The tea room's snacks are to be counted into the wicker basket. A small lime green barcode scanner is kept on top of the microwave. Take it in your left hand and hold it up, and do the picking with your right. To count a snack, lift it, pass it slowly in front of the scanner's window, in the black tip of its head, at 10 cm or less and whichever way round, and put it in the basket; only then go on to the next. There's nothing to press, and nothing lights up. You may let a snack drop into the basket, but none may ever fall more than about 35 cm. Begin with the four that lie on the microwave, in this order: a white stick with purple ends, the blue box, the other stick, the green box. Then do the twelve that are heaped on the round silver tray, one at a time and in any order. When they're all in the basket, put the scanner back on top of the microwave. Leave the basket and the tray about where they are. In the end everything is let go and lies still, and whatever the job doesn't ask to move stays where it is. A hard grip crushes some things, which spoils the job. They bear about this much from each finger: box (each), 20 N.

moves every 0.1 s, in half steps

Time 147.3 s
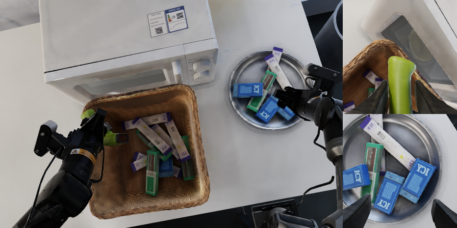C577 R568694299497594535592516463074 L443660279491573567551445566031

R506516504496504500500
R504510502
R502508500
R502506500
R502506500
R502506500
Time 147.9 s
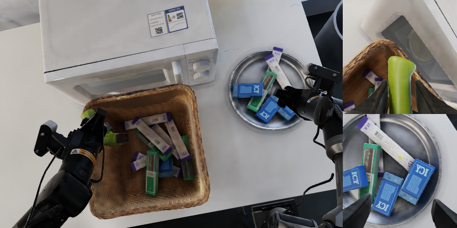C577 R568695299498594534591516462074 L443660279491573567551445566031

R500504500
hold
hold
hold
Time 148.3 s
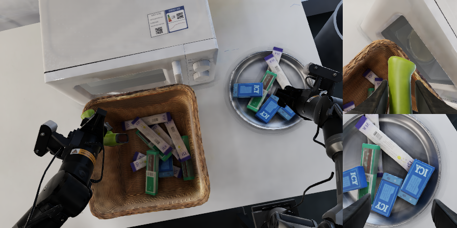C577 R568696300498594533591515462074 L443660279491573567551445566031

hold
R504514502490510497495
R510526507482518495495
R516538507474526493494
R520542505471530490494
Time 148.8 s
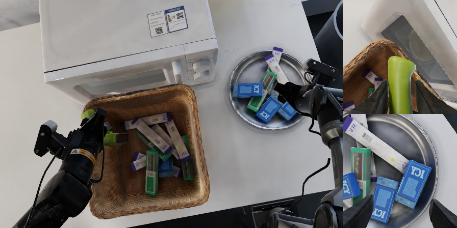C577 R570700302504597525587509452067 L443660279491573567551445566031

R520544505469532490494
R520542505469534490494
R520544503469534490500
R520544503469534490500
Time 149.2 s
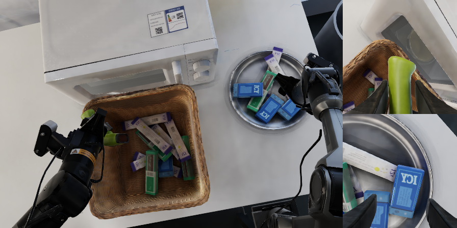C577 R573707305512599508577496437061 L443660279491573567551445566031

R516546499474526491500
R514548493480520493500
R509544490488510495500
R507540490494506498500
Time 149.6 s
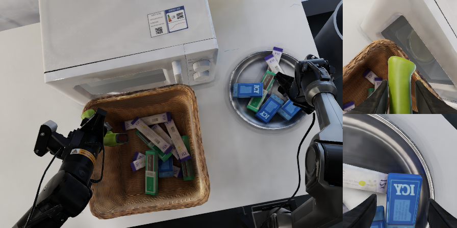C577 R575715305516599496570486430061 L443660279491573567551445566031

R504534492
R504530492
R503522490498500500495
R501516490498500500495
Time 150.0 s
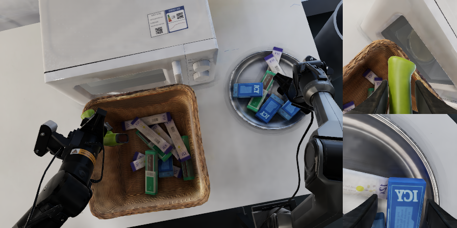C577 R575718305516599497570487430058 L443660279491573567551445566031

R501514488496500502494
R501514486496500502494
R501514484494500500494
R501514484494500500494
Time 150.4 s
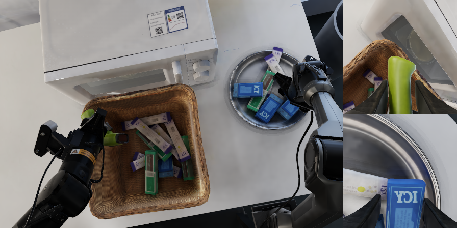C577 R575718306516599498570487430049 L443660279491573567551445566031

R501512486494500500494
R501510486496500502494
R501510488496502502494
R501508488
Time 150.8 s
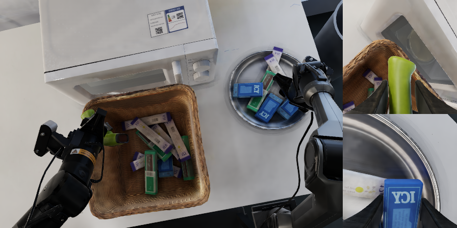C577 R575718305516599498570487430044 L443660279491573567551445566031

R501508488
R499508490
R499494490496500502507
R497480490
R494458492
R494438494
R488406499502500502500
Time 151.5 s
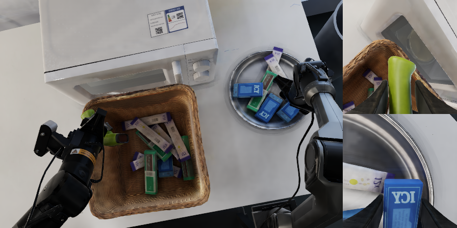C577 R575716303516599493570484430044 L443660279491573567551445566031

R480382507510496503500
R452372501520488509500
R426374490527482516500
R409380483531476520500
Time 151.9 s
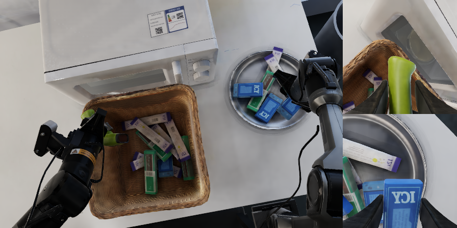C577 R569699302512599503574493433044 L443660279491573567551445566031

R401386474529476522500
R400390470529474522500
R402390470529474524500
R402388468531474524500
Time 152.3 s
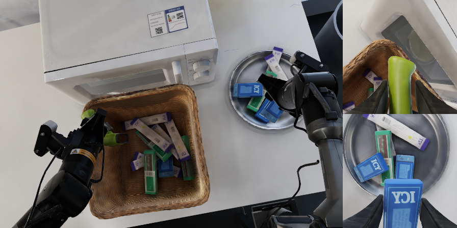C577 R554683297499598518582511444044 L443660279491573567551445566031

R400388468531474524500
R400388466531474522500
R400388466531472522500
R400384466533472524500
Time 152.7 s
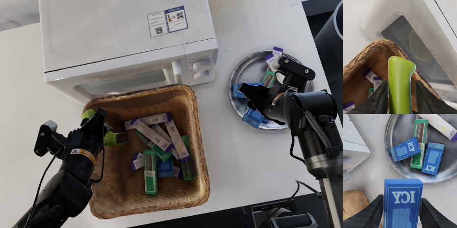C577 R538669292485594530587527458044 L443660279491573567551445566031

R400380468533474524500
R431408478525482517500
R463438488515490511500
R484460493510496509500
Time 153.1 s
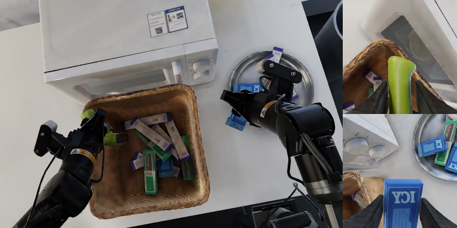C577 R529660289476590536588536469044 L443660279491573567551445566031

R492466496510498507500
R492466496510498507500
R492468496510498505500
R494472498508498504500
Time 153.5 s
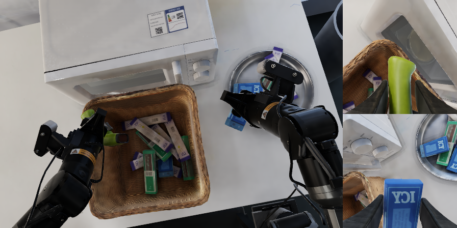C577 R528658289474589538588538470044 L443660279491573567551445566031

R496482500
R498492500
hold
hold
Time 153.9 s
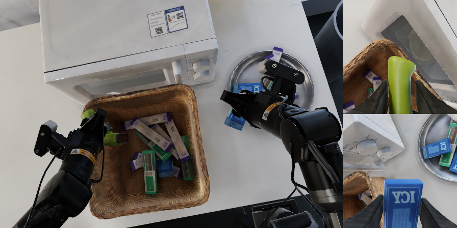C577 R528656289473588539587540471044 L443660279491573567551445566031

hold
R470494498502494498500
R440486499504490498500
R422484500506488500500
R422488504506488498500
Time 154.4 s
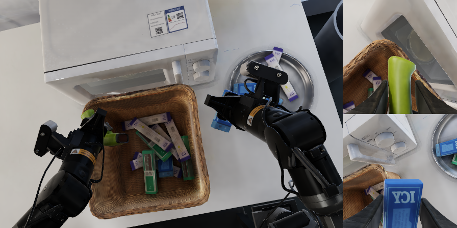C577 R520653287470587540588541478044 L443660279491573567551445566031

R421492508506488496500
R419490511508488496500
R417488513510488499500
R417488513510488499500
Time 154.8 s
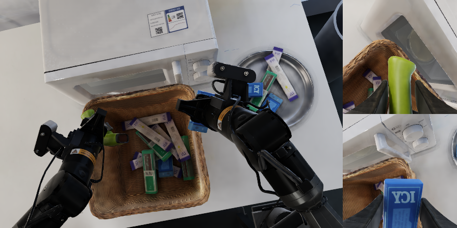C577 R504650286466585540590541489044 L443660279491573567551445566031

R417488513510488499500
R415490507510488499500
R414490503510488499500
R416492501510488499500
